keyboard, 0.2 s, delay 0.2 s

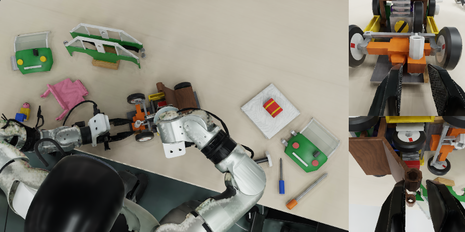R -24 801 264, -11 87 48, -97 0 -23, 23. L -123 896 250, 93 25 26, 27 -1 -96, 28. Camera 928, 0 95 30, 100 0 0

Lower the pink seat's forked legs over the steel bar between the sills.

R> d1 r6 s3 x1 L> x1
